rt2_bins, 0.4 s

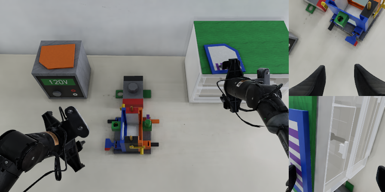R 438 -258 223, 67 10 -73, -72 -11 -68, 99. L 227 192 256, 44 -19 -87, -78 -57 -27, 36. Camera 4 4 865, 51 0 -86, 1 -100 0

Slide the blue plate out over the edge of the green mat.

0 128 128 128 128 128 127 1 128 128 128 128 128 128 162
